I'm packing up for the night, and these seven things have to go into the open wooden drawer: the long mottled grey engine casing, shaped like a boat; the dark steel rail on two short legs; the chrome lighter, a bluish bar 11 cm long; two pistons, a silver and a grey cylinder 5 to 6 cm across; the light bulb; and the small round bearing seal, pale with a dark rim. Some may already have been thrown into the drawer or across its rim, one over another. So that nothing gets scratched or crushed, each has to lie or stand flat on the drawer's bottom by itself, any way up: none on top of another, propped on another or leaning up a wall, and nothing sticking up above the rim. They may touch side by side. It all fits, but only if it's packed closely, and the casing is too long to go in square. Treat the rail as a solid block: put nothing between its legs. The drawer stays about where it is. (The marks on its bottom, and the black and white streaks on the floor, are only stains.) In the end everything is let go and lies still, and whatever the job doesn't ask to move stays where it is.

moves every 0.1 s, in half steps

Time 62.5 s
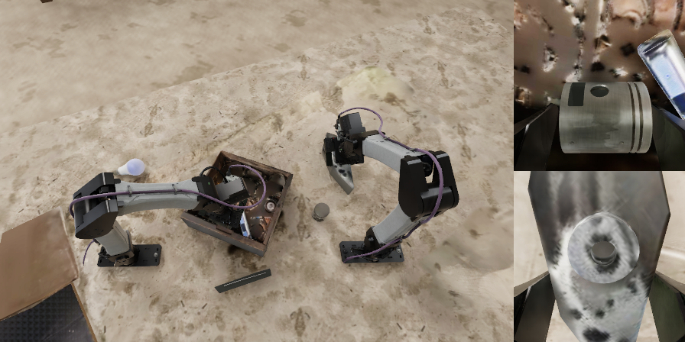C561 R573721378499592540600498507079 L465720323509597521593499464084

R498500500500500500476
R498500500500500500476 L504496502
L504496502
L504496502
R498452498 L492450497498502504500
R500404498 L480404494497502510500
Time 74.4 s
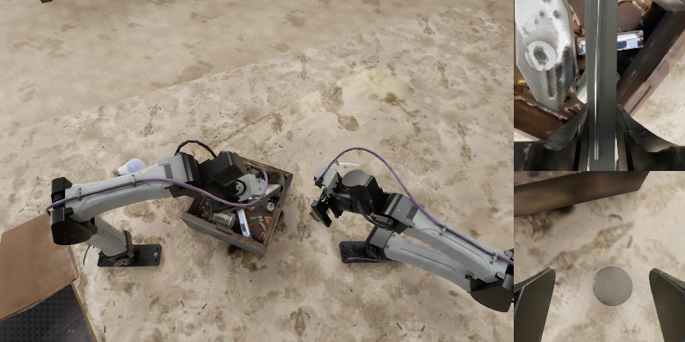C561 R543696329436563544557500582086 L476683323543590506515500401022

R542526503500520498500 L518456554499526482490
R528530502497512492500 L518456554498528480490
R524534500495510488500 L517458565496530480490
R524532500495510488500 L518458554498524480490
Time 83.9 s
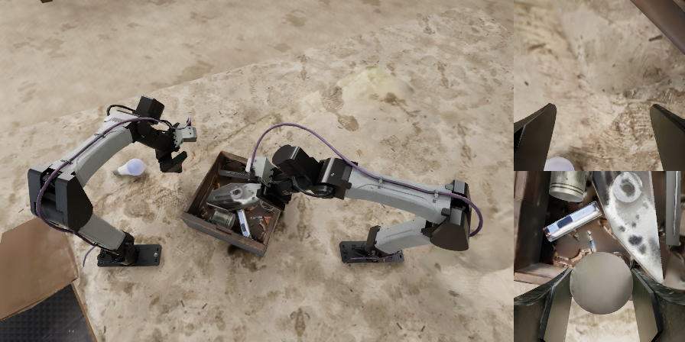C561 R499681329430571513519501598051 L426698369549586512529496404086

R422456496505482512490 L421502510503474512500
R416456494505482512490 L417504508503474512500
R398456494503480512490 L403508507501468512500
R392462494503478510490 L393508512501464514500
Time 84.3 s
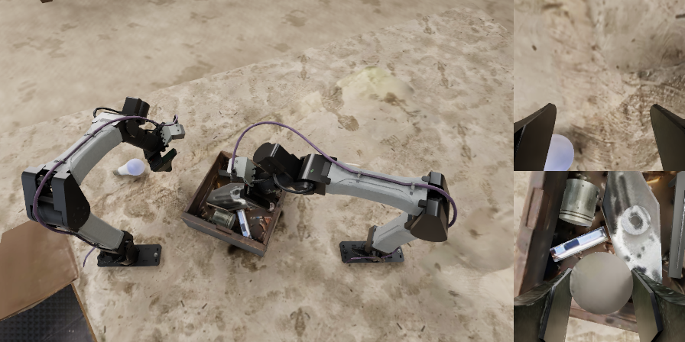C561 R487680329429570508511501599051 L415700371545588517542496409086

R392466494503480510490 L397508512501464514500
R396470492503480510490 L401508508499466514500
R400474490503480510490 L399508506499464514500
R402478491501480508490 L399510506497464514500
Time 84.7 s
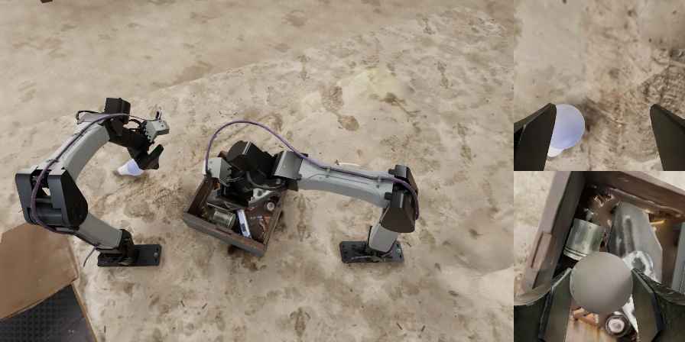C561 R471681329427569502503500600051 L401702374538589523556498417086

R407478489501480508490 L403514505495466514500
R433478489502484506490 L428512500495474512500
R451482486500486502490 L438514499493476512500
R459484485500488500490 L444516498491478509500
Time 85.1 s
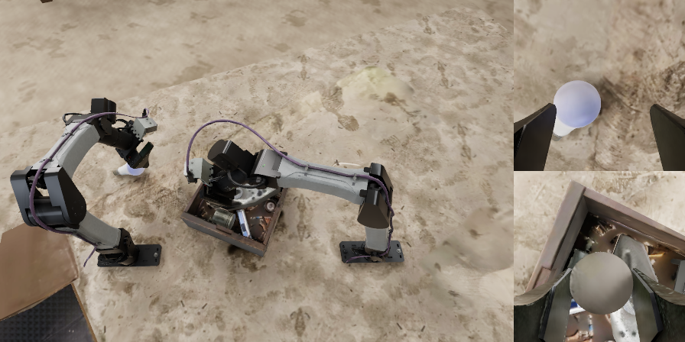C561 R460681329425567498497499600051 L391703375533590527565499424086

R457484487500488502490 L442516500491478509500
R465488485500490500490 L446512500493478510500
R475490484498490498490 L454508502493482510500
R479488486498492500490 L460504503495484508500
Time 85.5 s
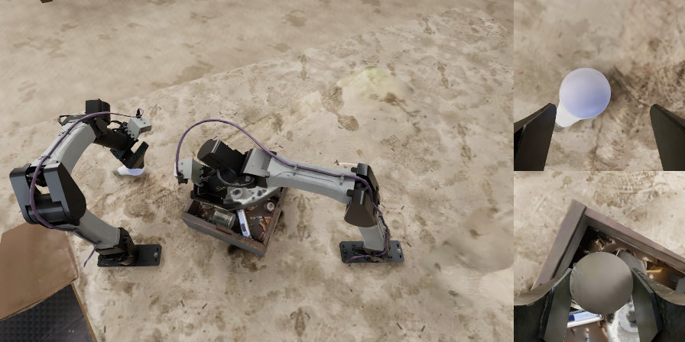C561 R454681329425566496494499600051 L386705375530592527570498428086

R481486487498492500490 L462502503495484508500
R481488487498492500490 L462498503497484508500
R479488484498492500490 L462496505497486508500
R481488485498492500490 L461496507497486508500
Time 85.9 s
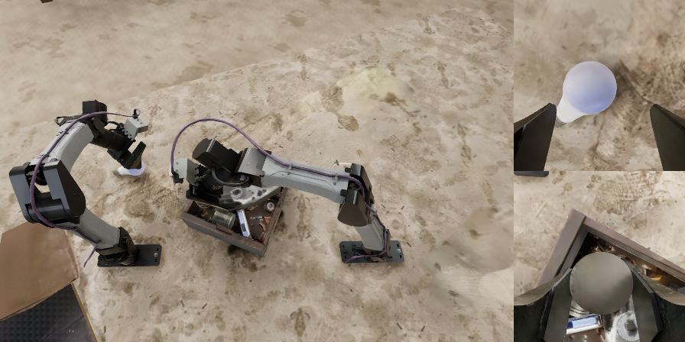C561 R451681329425566495492499600051 L382706375528592527573498431086

R489488483498492498490 L467496506497488508500
R493486485500494500490 L474496504497490508500
R497486486 L480494502499492508500
R499486486 L480494502499492508500
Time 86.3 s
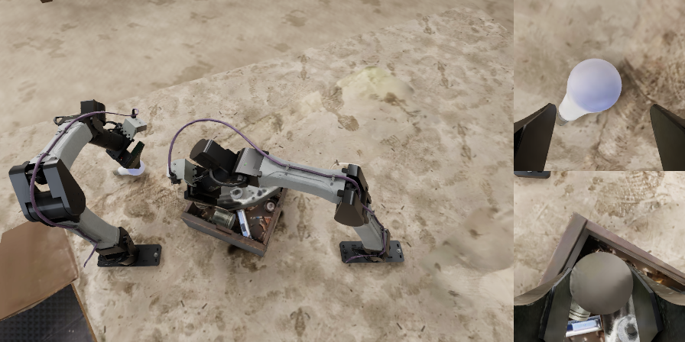C561 R450682329425566494491499600051 L381706375528592527574498432086

R499486488 L480494502500492506500
R499486488 L482494503498492506500
R499486490 L484494503498492506500
R499488492 L488496501498494504500
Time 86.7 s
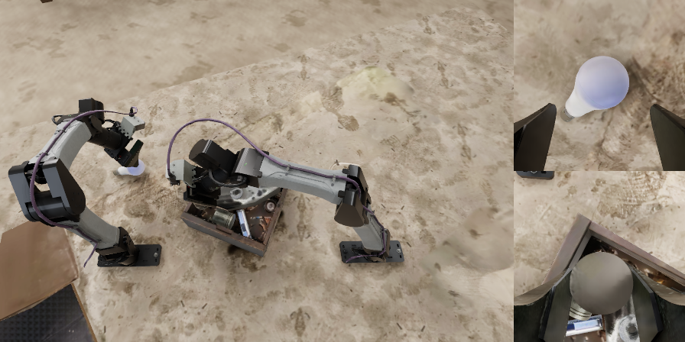C561 R449680328425566493490499600051 L379706377525593528575500434086

R500496496 L494500494
L498502494
L500502496
hold
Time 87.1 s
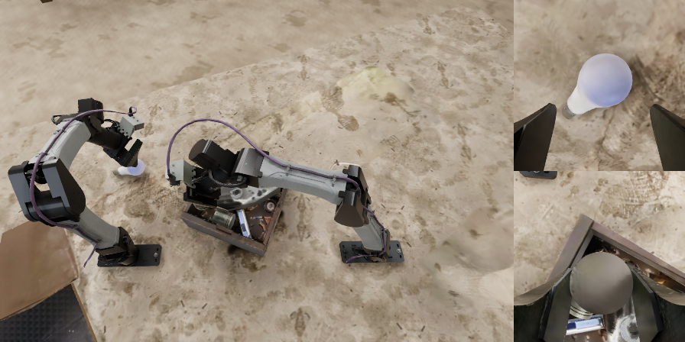C561 R450680327425566493490499599051 L378706377523593528576500435086

hold
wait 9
R492512505500500504490
R485526511501502508490
R483554513502502506490
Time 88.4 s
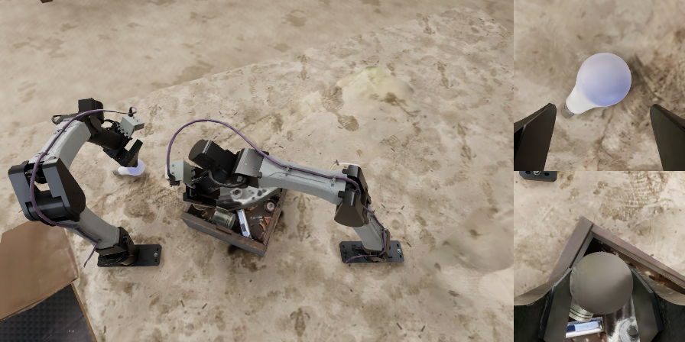C561 R449681327425565493489499599051 L378706376524593528576500435086

R483580513
R485584513 L497506490487500511500
R481582513502502506490 L493512481474498522500
R483582511502502506490 L491520485463498533500
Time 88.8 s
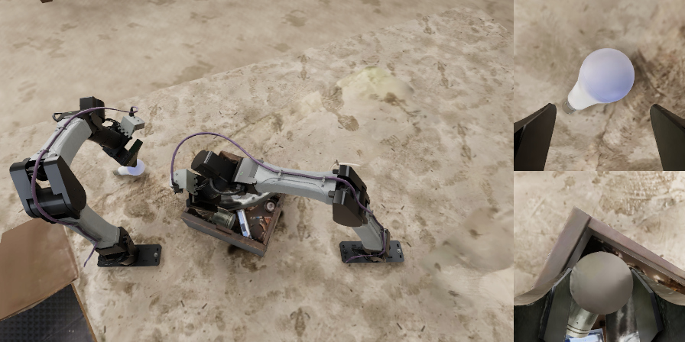C561 R448693328426567492489500599051 L377706376521595525577500436086

R485582509502502506490 L495526488457498539500
R488576505502502506490 L494548494465498535500
R490570503502500506490 L492566495474496530500
R494560506502502506490 L491574489482496521500
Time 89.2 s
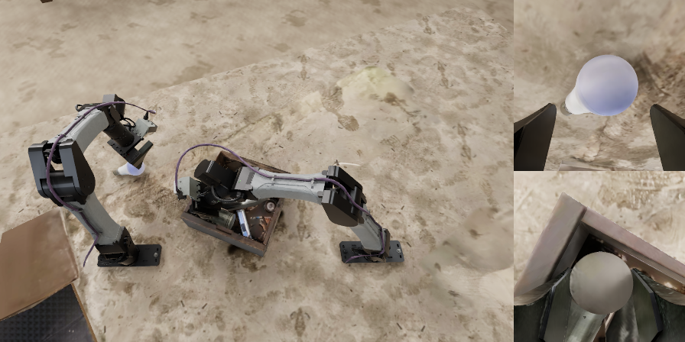C561 R448706328426567492489500599051 L378714377506600506576499435086

R499552510 L494574494491496511500
R503542508502502504490 L497560490495498508500
R506536506500502502490 L497548486496498506500
R502526504 L497532490498498506500
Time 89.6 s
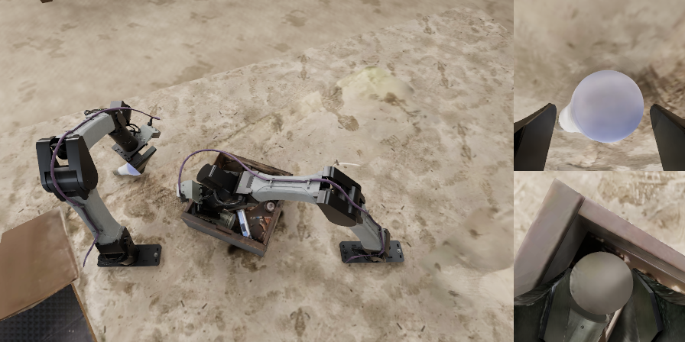C561 R448710328426566492489499599051 L378721376504600503577498436086

R504522504 L497524490
R504520504 L497522490
R506520504 L497520488496500506500
R506520502 L497520488496500506500
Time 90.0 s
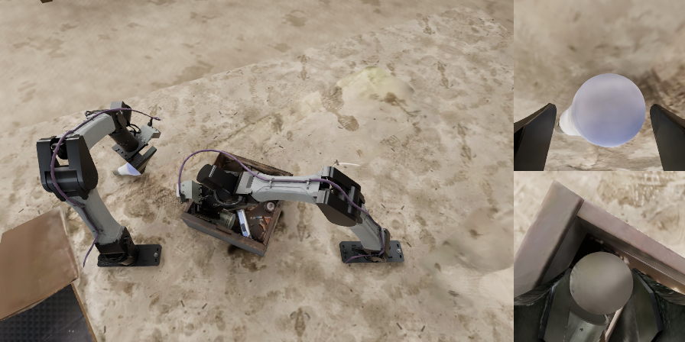C561 R448711328425566492489499599051 L378721376504600504577499436086

R506522502 L497518488496500506500
R506518502500500498514 L499516490498500504460
R502510504500500500511 L500510494498500502460
R500502504500500500510 L502504500500502502471
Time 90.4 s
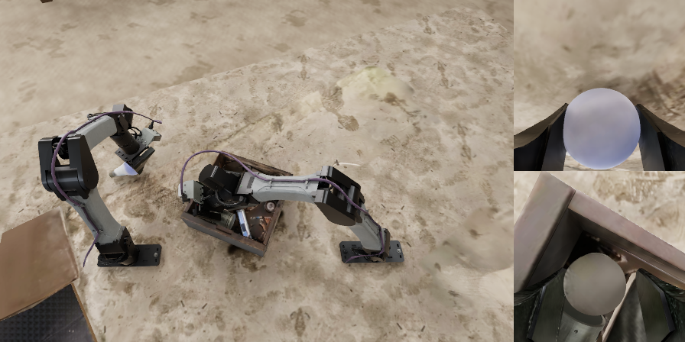C561 R448713329425566493490499599062 L377724375502600502577499437057

R502504496 L502500500500500500486
R504506498 L502498500500500500486
R504508498 L500498498500500500486
R514468497499500492500 L513456493500496500490
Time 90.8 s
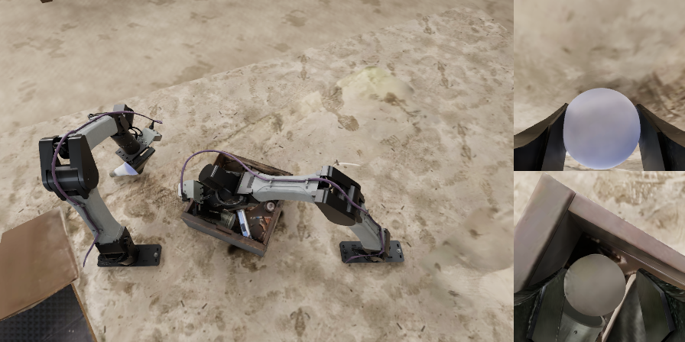C561 R448712329425565493490499599062 L377724375502600502577500437057

R523430494497500488500 L525414488500490500490
R523386494499502488500 L560392473500478498490
R518346497500502494500 L587378465504468498490
R537352489 L594390453504464498490
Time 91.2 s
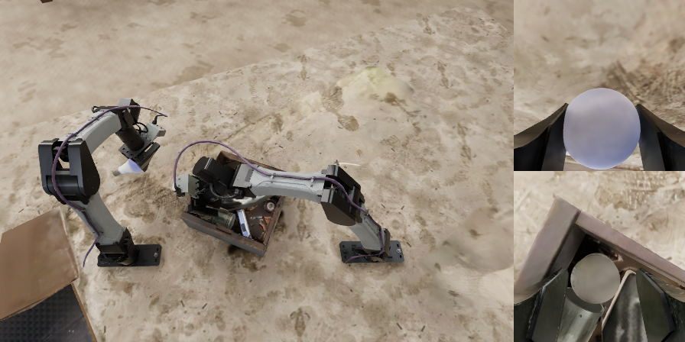C561 R447701329427567492490501599062 L387714373502600502582500442057

R560372477 L586410448500464498490
R577390468502504494500 L574424451498462498490
R560414473 L547440465500470498490
R573446467503504492500 L548436470502472498490
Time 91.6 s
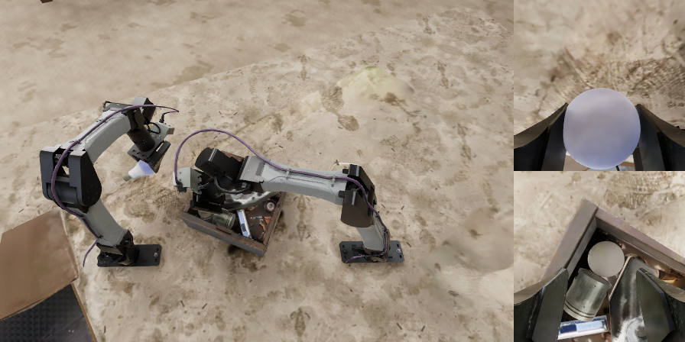C561 R453687326426567491488500599062 L399707367502600500589498454057

R589474467503506486500 L555432468504472498490
R607488464503508482500 L567424465504472498490
R582474474505508490500 L552434472506478498490
R578466476506510494500 L550436470504476498490
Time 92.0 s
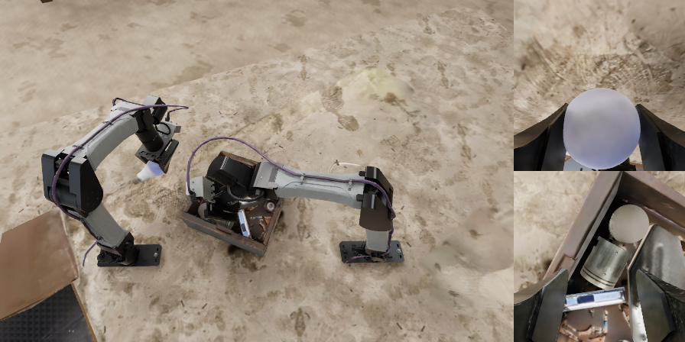C561 R464690320431572490488502599062 L409702363502600500592499462057

R582468476506510494500 L553438466504474498490
R595476469507510490500 L565432463504472498490
R572470479506510494500 L550438470504478498490
R574470480506510494500 L551440468504474498490
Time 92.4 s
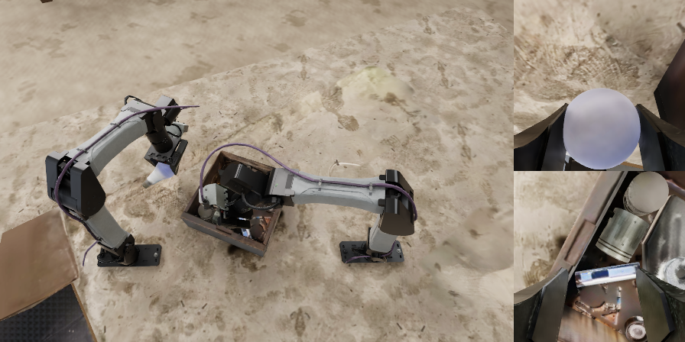C561 R474689315434574491488501599062 L420698359501600500595499470057

R584480478507510490500 L553442464504472498490
R600488472507510486500 L565440459504470498490
R580482478507508490500 L551448468504478496490
R582480480507508490500 L551452468502474496490
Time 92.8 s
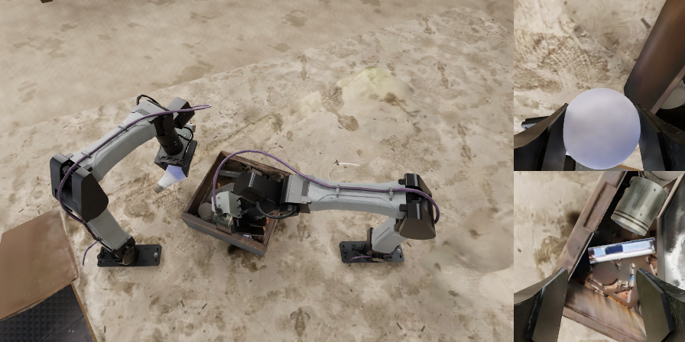C561 R484689310436577492488500599062 L430694354501600501598499479057

R588486479507508488500 L553456466502470498490
R606494472507508486500 L567454461502468498490
R586490478507508488500 L553462468500476498490
R586488480507508488500 L551472468498472500490
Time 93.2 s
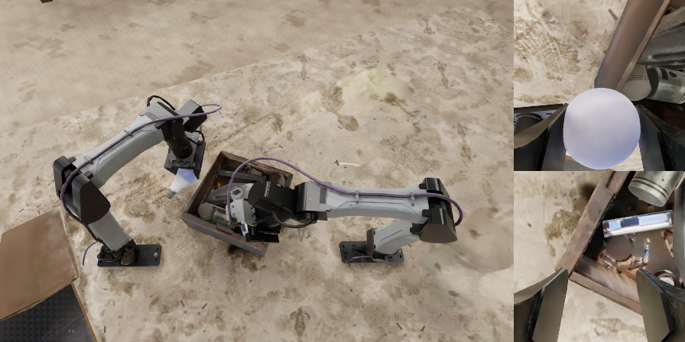C561 R494690305439579493488500599062 L439690350502600504599498488057

R590492481507508488500 L555480468496466502490
R608500474509506485500 L569480463496462502490
R590496483507506486500 L554480470498472500490
R587494485509506487500 L552482472498470500490
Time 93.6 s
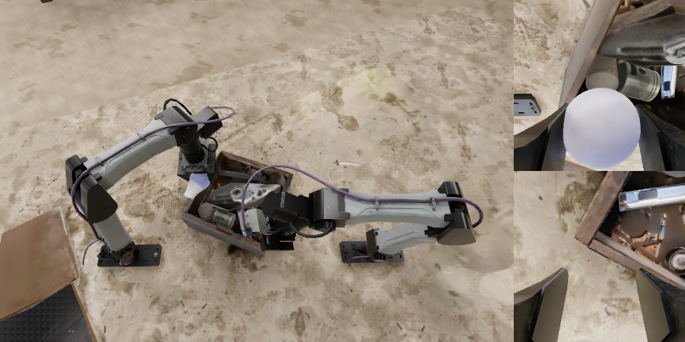C561 R503690300442581493486499599062 L450689345502600503600498501057

R591500485509506487500 L554484472498464500490
R612506474509504483500 L569486469498460500490
R591498485509504487500 L550486472498470500490
R589498489511504487500 L548488474498468502490
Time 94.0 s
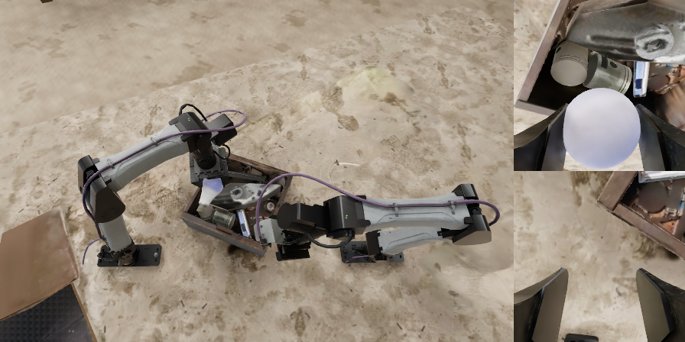C561 R514690295445583492483498599062 L460690341502600503599498515057

R595504487511502485500 L548490476498466502490
R612510480511500483500 L562492473498462500490
R591504491511502487500 L544492475498472502490
R564500507509506489500 L546492473498466502490
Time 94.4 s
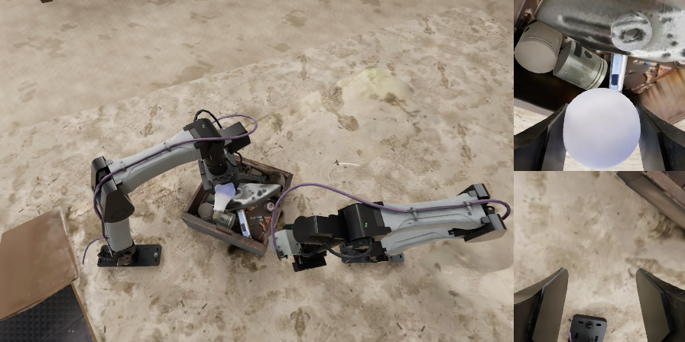C561 R524691290449585492478496598062 L470691336501600502595498530057

R541502517509510491500 L554492474498460502490
R535502519509510491500 L554494476500462500490
R531502518509510493500 L560496471498462502490
R531500516509508493500 L554496472498460502490
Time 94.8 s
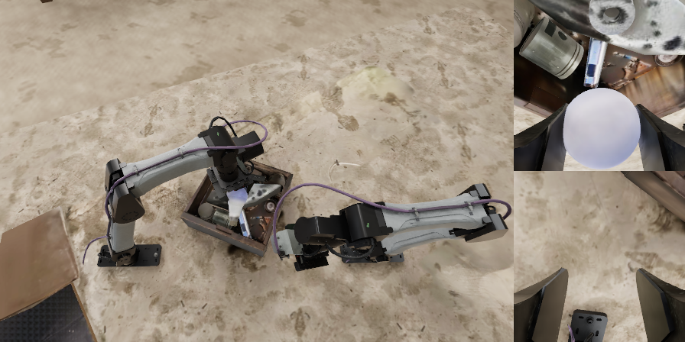C561 R526691291450587494480495598062 L480692332501600502589498545057

R527500512506506494500 L554494478500460500490
R519498508504504496500 L529492484498470502490
R512500505 L521490488498474502490
R504502502 L519488491498476502490
